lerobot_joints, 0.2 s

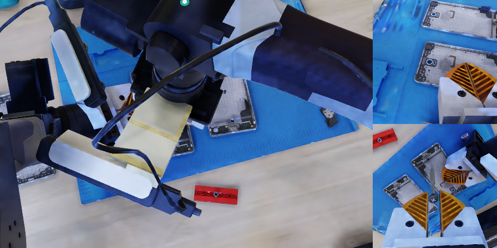R joints 46 107 101 -77 0 -97, 268 23 148, 8 7 -99, 60 80 10, 15. L joints -7 111 45 5 57 59, 327 47 17, 15 -87 -48, -99 -15 -3, 0. Camera 28 71 771, 32 -9 -94, -27 -96 0
{"right_j1.pos": 45.7, "right_j2.pos": 107.4, "right_j3.pos": 101.4, "right_j4.pos": -77.4, "right_j5.pos": 0.0, "right_j6.pos": -97.1, "right_grip.pos": 15, "left_j1.pos": -6.9, "left_j2.pos": 111.2, "left_j3.pos": 44.8, "left_j4.pos": 4.8, "left_j5.pos": 57.3, "left_j6.pos": 59.1, "left_grip.pos": 0}

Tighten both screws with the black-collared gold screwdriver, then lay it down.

{"right_j1.pos": 45.8, "right_j2.pos": 107.7, "right_j3.pos": 99.2, "right_j4.pos": -76.3, "right_j5.pos": 0.0, "right_j6.pos": -97.1, "right_grip.pos": 12, "left_j1.pos": -7.0, "left_j2.pos": 111.6, "left_j3.pos": 44.3, "left_j4.pos": 3.6, "left_j5.pos": 55.7, "left_j6.pos": 58.4, "left_grip.pos": 0}
